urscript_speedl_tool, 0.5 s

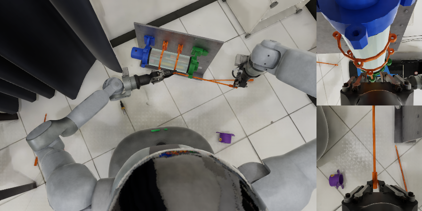R 360 940 272, -1 100 -7, 23 7 97, 11. L 73 942 337, 96 8 28, 8 -100 1, 31. Camera 1268, 0 98 18, 100 0 0

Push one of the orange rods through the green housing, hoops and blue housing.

speedl(in_tool([0.060, 0.002, 0.000, 0.00, 0.00, 0.00]), a=5) # right
rq_move(255) # right
speedl(in_tool([0.047, -0.027, -0.087, 0.00, 0.00, 0.00]), a=5) # left
rq_move(176) # left
